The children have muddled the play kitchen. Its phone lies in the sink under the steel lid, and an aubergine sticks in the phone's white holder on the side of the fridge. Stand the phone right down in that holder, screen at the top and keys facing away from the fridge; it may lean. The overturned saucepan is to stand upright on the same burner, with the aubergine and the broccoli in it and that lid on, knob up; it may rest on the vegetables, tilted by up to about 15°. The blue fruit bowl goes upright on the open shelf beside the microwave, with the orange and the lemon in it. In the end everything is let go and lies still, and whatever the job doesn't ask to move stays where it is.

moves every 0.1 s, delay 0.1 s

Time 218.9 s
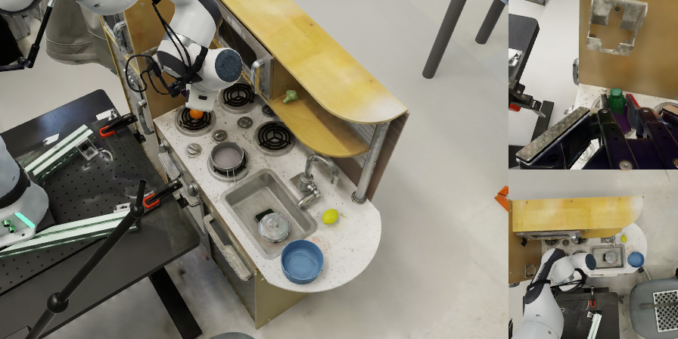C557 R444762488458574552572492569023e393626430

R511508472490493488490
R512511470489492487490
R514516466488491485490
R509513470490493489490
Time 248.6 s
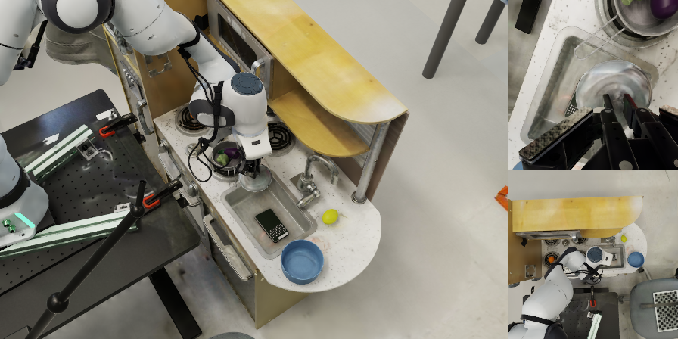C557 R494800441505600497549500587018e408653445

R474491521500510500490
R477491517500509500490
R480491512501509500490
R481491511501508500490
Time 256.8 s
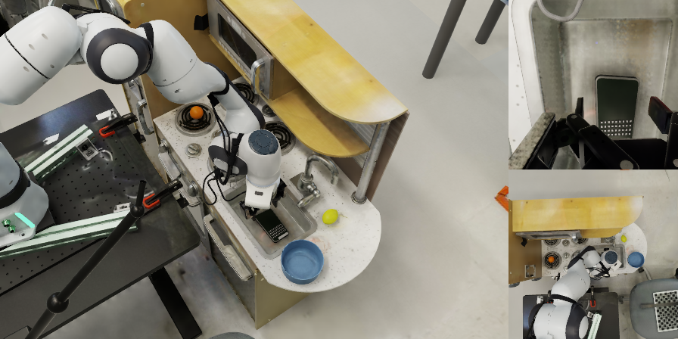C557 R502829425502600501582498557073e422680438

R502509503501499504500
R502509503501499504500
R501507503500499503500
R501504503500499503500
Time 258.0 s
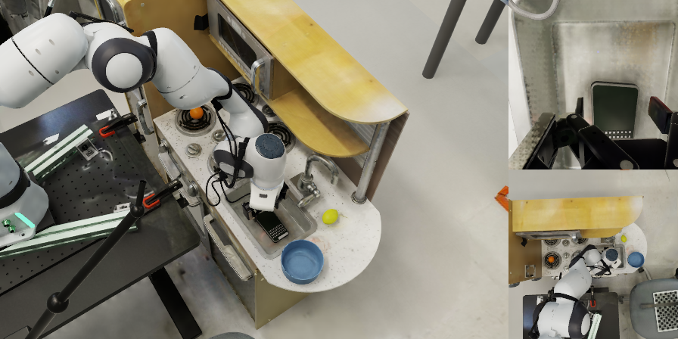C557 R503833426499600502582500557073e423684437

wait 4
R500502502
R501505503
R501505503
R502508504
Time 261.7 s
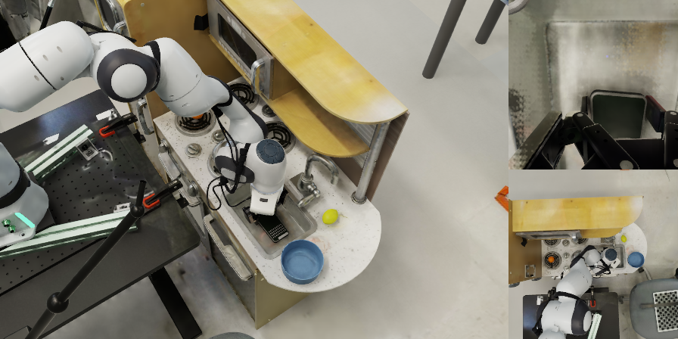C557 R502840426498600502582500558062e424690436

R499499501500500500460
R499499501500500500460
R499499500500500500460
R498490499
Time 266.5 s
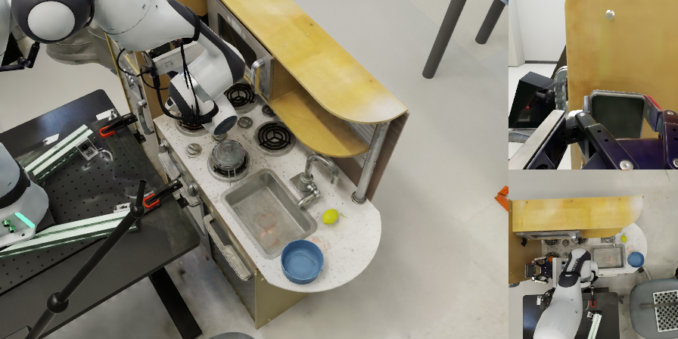C557 R429738507446502584584498554060e407636426

R490494504501499504490
R490495504501499504490
R489495505501499504490
R489496505500499504490
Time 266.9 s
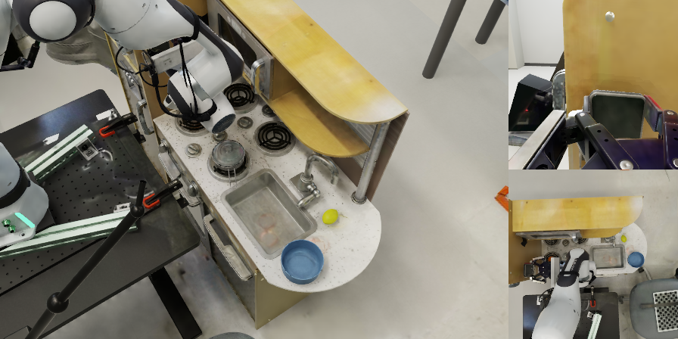C557 R428737509446500584584498554060e407636427

R490496502500499503490
R492497500500499503490
R492497500500499503490
R492497500500499503490
R492497500500499503490
R492497500500499503490
R492497500499499503490
R493496499499499503490
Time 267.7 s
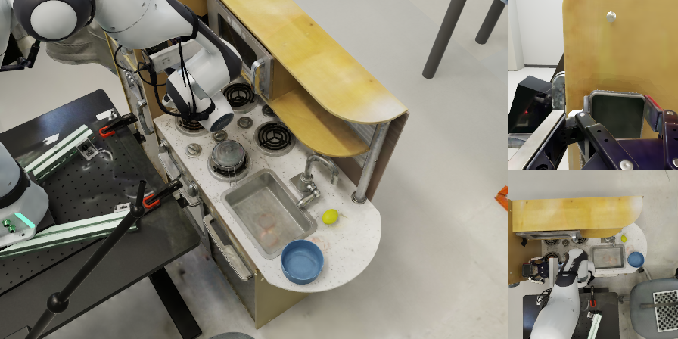C557 R427737510446499584584498554060e407636428

R496496499
R500495499
R503494498
R504495497
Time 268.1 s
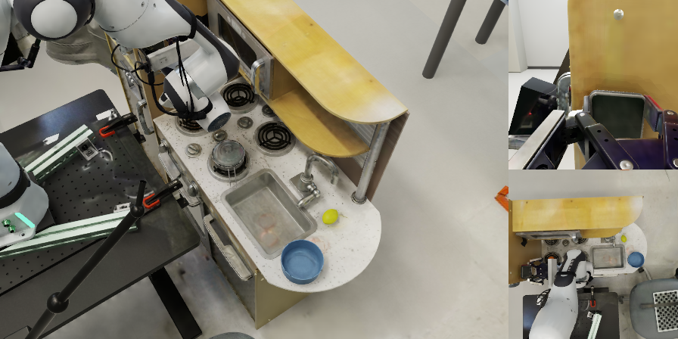C557 R425737510445499583583500555060e407636428

R504495497
R503496497
R502498498
R501499498
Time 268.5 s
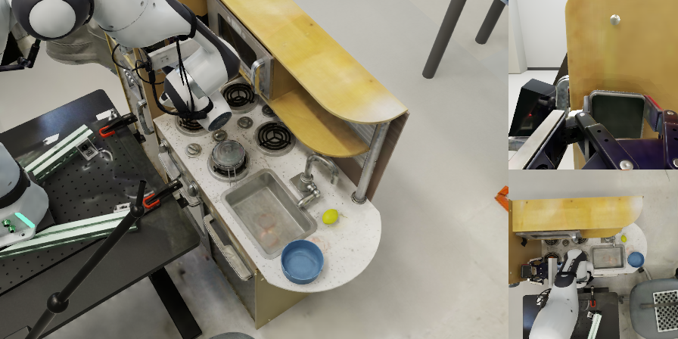C557 R426736510445499584584501555060e406635428

hold
R499501499
R498501499
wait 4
R499503502
R499505503500498500490
R498507504
R498509506
R498512507500498501490
R498513508
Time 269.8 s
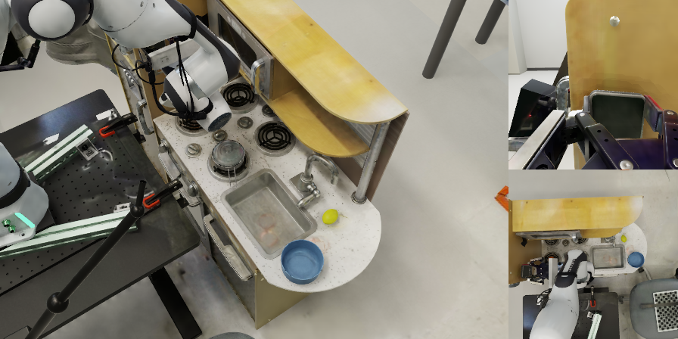C557 R426736510445498584584501555060e406635428

R499516508
R500518507
R502518507
R503518507
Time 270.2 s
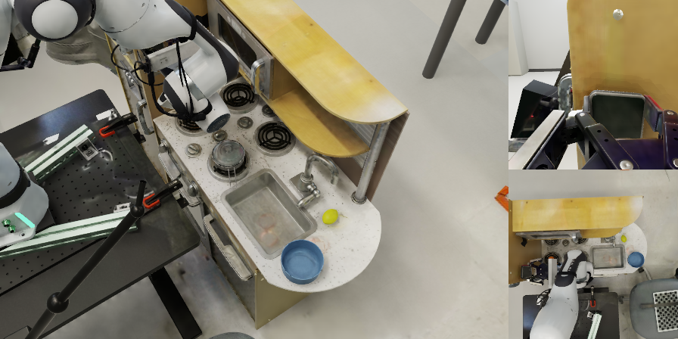C557 R424738510445498583583503555060e407636428

R503519507
R502519507
R502519506
R502520506
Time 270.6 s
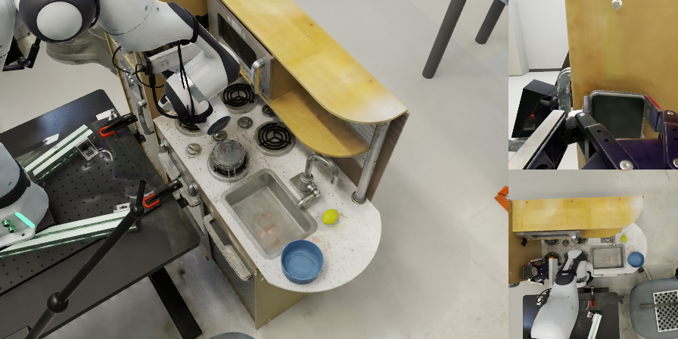C557 R424740510445498583583503555060e408638429

R502520506
R502520506
R502520506
R502518506
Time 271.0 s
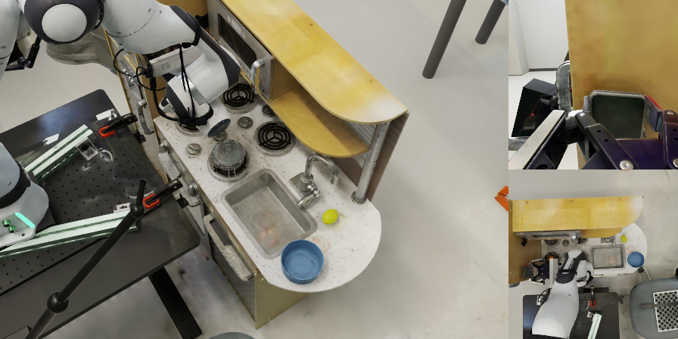C557 R424743510445498583583503555060e409640430

R502517505
R502517505
R502518505
R501518505
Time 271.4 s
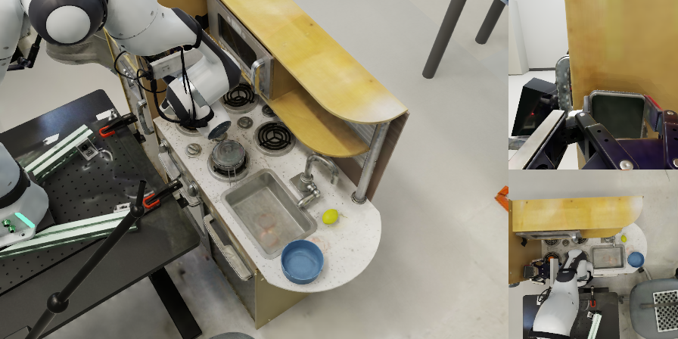C557 R424745510445498583583503555060e410641430

R501516505
R501514505
R502512505
R502511505
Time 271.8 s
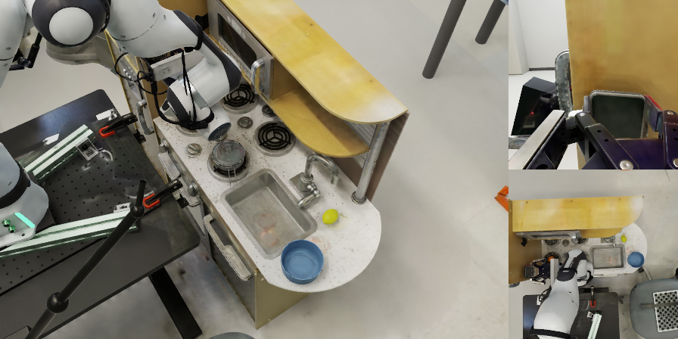C557 R424746510445498583583503555060e411642431

R502510504
R502507503
R502504501
R502504500
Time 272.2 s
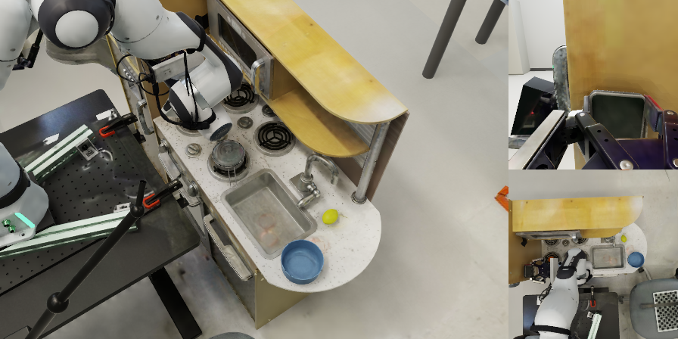C557 R424748511444497583583502556060e412644432

R502504499
R502504499
R501504500499499499514
R501504500499499499513
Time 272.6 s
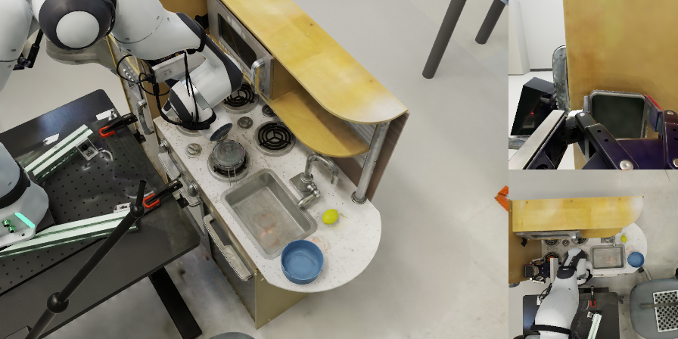C557 R424748511444497583583502556060e412645432

R501504500499500499513
R501503499499500500507
R505501490
R510499483
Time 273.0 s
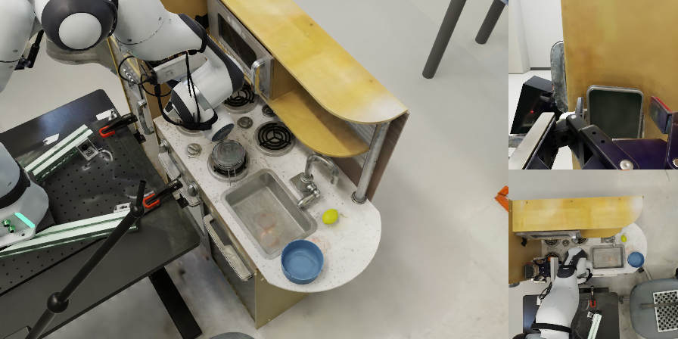C557 R425750511444498583583502556073e413646432

R517502472498500498485
R523505465496501497485
R522515470491503492488
R518525479486504488500
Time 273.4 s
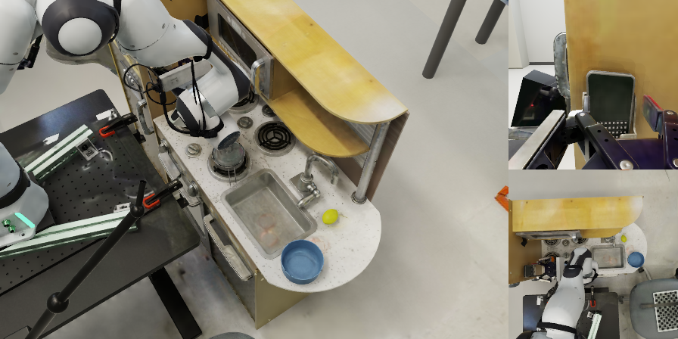C557 R431752504445502583583501555059e414646429

R513532487482505485500
R508533492480504484500
R505531493479505483500
R504529492479506482500
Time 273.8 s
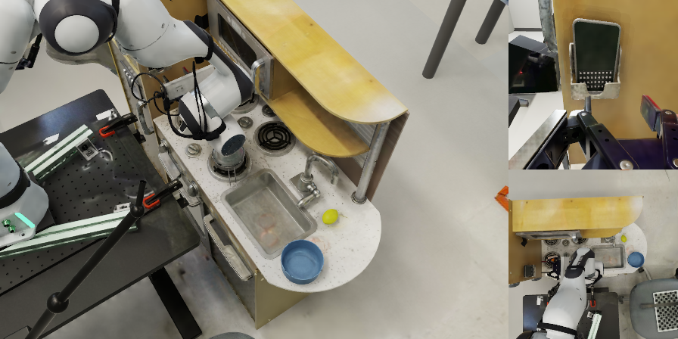C557 R438765499450524584586498551057e413645430

R505528491479507482500
R506527490479508482500
R507528490479508483500
R507530491480507484500
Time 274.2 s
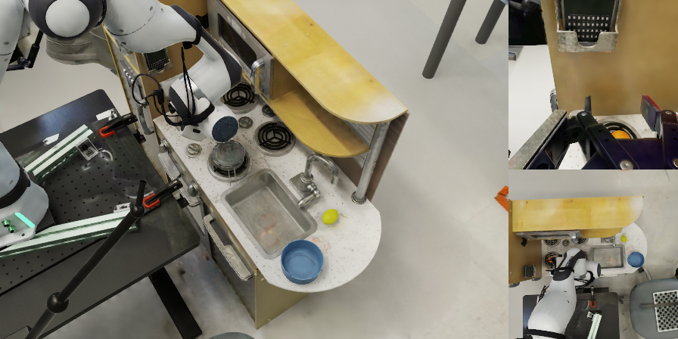C557 R443778498461550577587493549057e408642435

R507531498480505488500
R507531504481503491500
R507530508483502495500
R509529511486501498500
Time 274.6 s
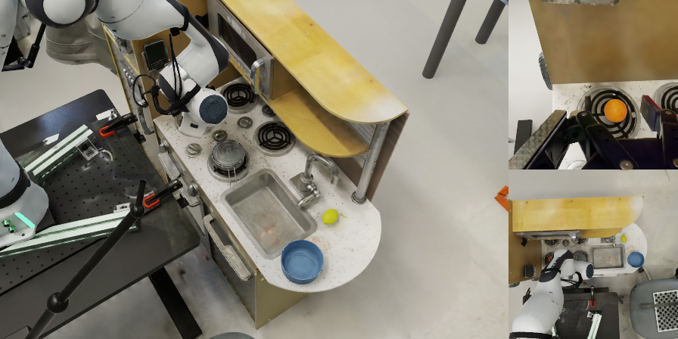C557 R445789497471569566587490548057e404642440

R509527511488501499500
R510524508489500500500
R509519506490500501500
R507514505492501501500
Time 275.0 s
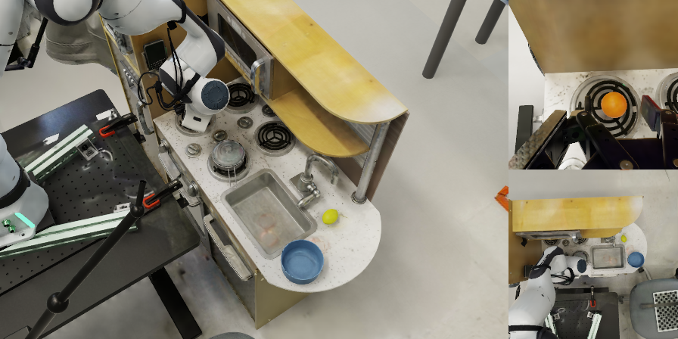C557 R447797501472577558586493550057e403647446

R506511504493501501500
R505509503494501500500
R504508503494501500500
R503507503494501500500
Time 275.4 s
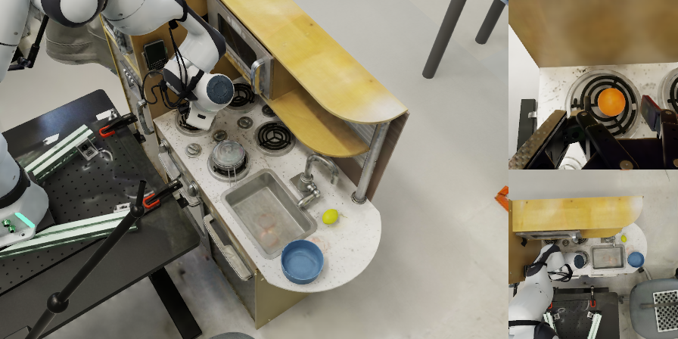C557 R449800503472579554586496552057e403651449

R503507503494501501500
R502504502495501501500
R502502500496502500500
R501500499496502500500
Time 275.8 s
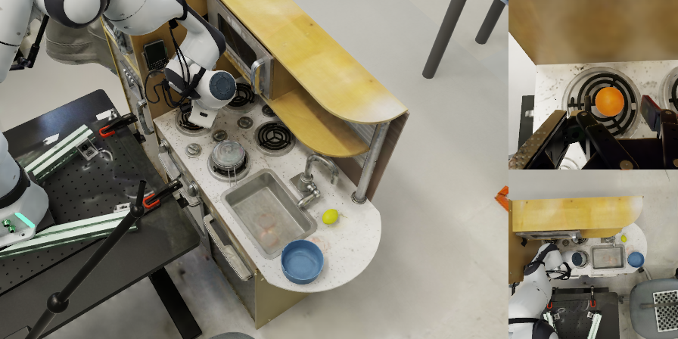C557 R450803504471581551585497552057e403653450

R500498498497502500500
R500498499497502501500
R499497499497502501500
R499497499
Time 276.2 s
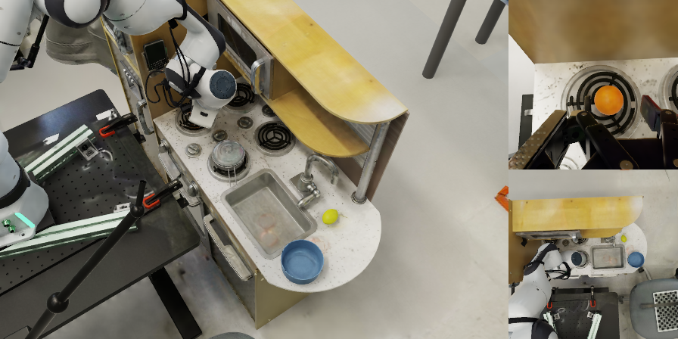C557 R450803504472582550586498552057e403654451

R498498499
R499498499
R499498499
R500498498
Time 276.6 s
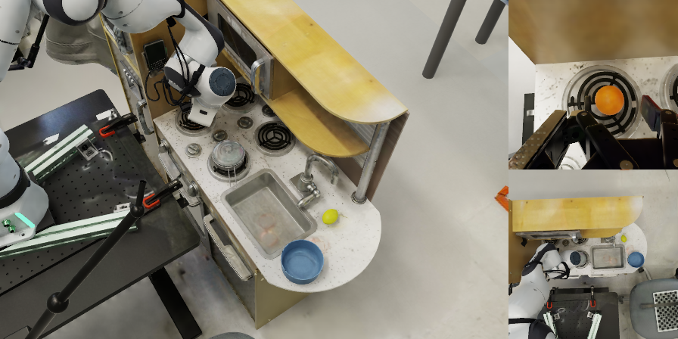C557 R450803504472582549586499551057e402654452

R499498499
R499498499
R499498499
R499498499
R499498500
R499498500
R499498500
R499498500
R499498499
R498499499
R498499499
hold
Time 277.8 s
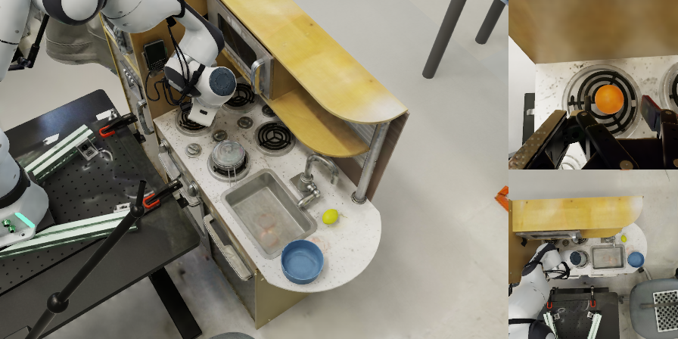C557 R450803504472582549586499551057e402653452

hold
hold
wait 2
R500508504
R499516508
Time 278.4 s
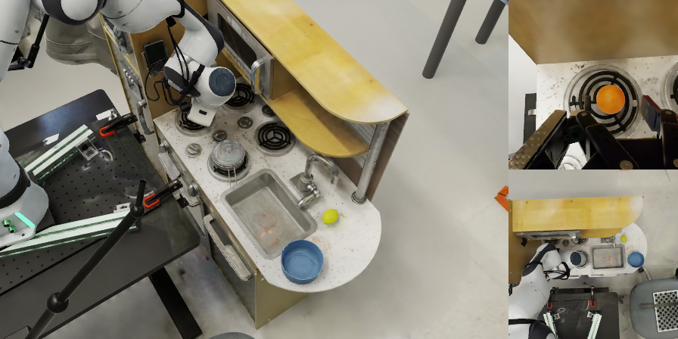C557 R450802503471582549586500551057e402653452

R499525510
R501533511
R503538512
R505540513
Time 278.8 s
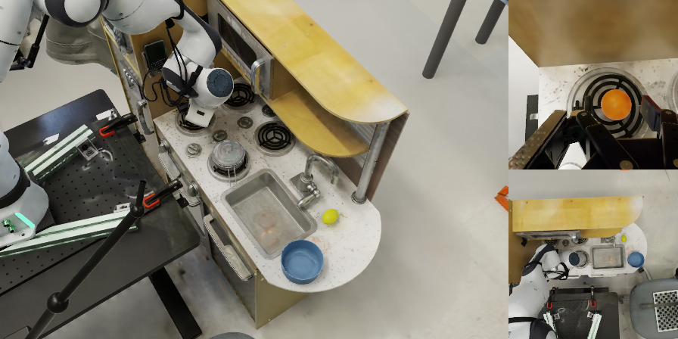C557 R447806505470582549586501551057e402655452

R507535513
R508530512
R509522510502500498500
R508517508502500497500
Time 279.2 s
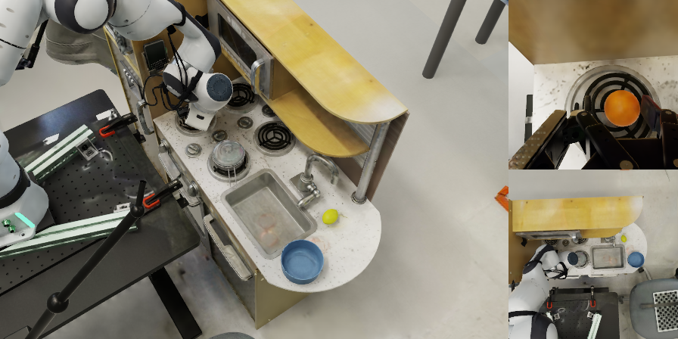C557 R446813506470583548586502551057e403661454

R508513506502501497500
R507511505502501498500
R506510504502501498460
R505511503502501498460
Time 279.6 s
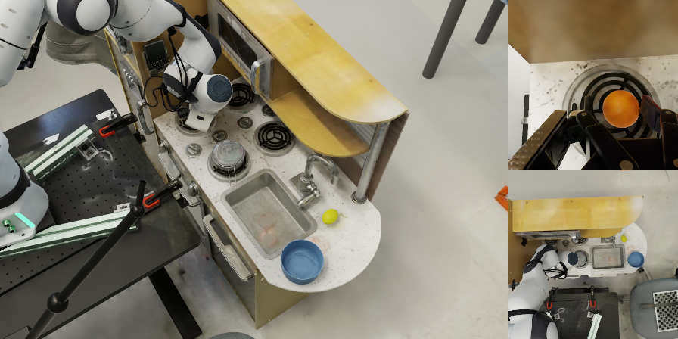C557 R446814507470583548586501551056e404662454

R505510503502501498460
R505510503502500499460
R504503499502500497462
R503496496502500496463
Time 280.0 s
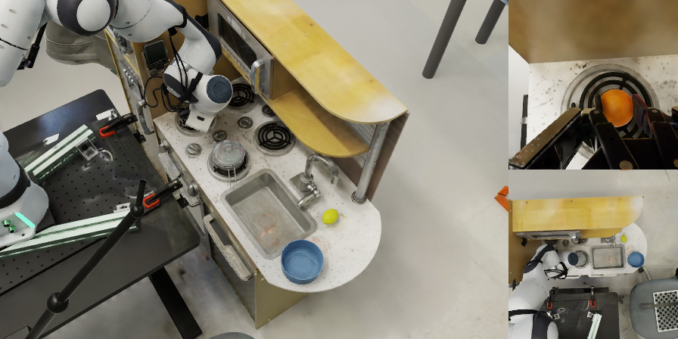C557 R447814507471582549586500551037e404661454

R501481490502500492463
R499466484503501490490
R495446477504501487490
R492432472504500485490
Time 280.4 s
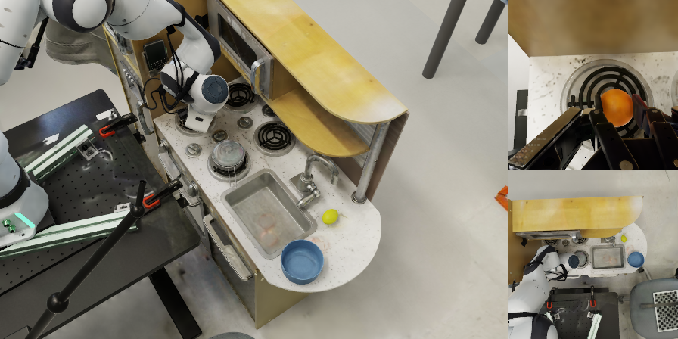C557 R448810504476583550585494552037e403656452

R493430465503499485490
R494432461502497485490
R501450457500494487490
R509466455499492488490
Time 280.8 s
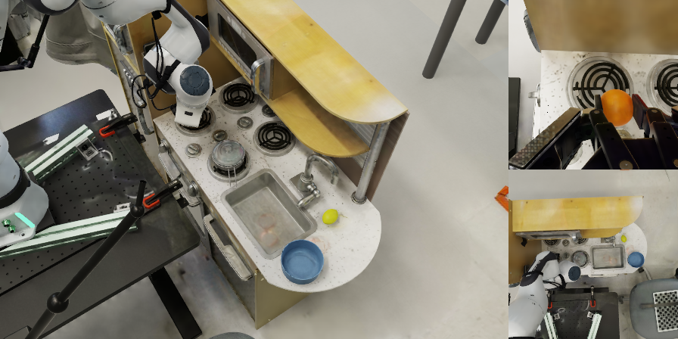C557 R448791495487585551582480553037e397639444

R512481459498492491490
R518493459496490492490
R523501460495489493490
R527504459495488493490
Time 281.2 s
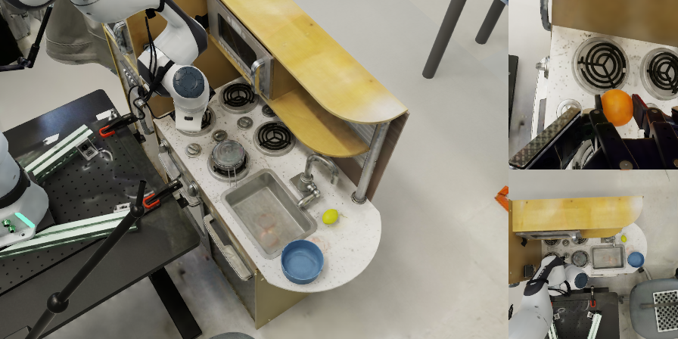C557 R452784482491587549576474560037e394632438

R522504470496491495490
R523505470497491495490
R525506469496489495490
R529508465496488495490
